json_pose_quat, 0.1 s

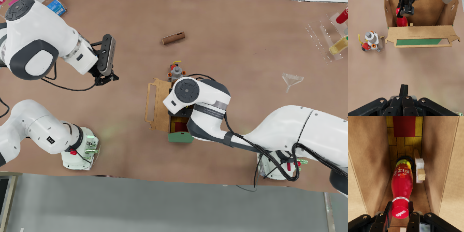R 204 -18 259, 37 -2 -93, 0 100 -2, 30. L 184 255 413, 0 -34 -94, -100 1 0, 0. Camera -145 23 1114, 26 0 -96, 5 -100 1
{"right": {"position": [0.204, -0.018, 0.259], "rotation": [0.190, -0.001, 0.982, -0.012], "gripper": 0.030}, "left": {"position": [0.184, 0.255, 0.413], "rotation": [0.123, 0.693, -0.699, 0.124], "gripper": 0.000}}

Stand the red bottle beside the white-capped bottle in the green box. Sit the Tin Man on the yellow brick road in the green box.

{"right": {"position": [0.208, -0.019, 0.253], "rotation": [0.197, 0.001, 0.980, -0.008], "gripper": 0.000}, "left": {"rotation": [0.122, 0.693, -0.699, 0.125]}}
